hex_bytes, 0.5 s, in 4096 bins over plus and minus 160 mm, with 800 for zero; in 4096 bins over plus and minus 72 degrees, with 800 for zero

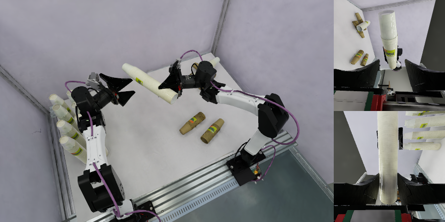R -26 632 476, -99 -8 -14, -7 100 -7, 46. L -153 626 491, 66 -1 75, 4 -100 -5, 80. Camera 1002, 0 86 51, 100 0 0

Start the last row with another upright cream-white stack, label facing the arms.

7F38077FE8007FC7FFA0D8017FE7F6804809807103
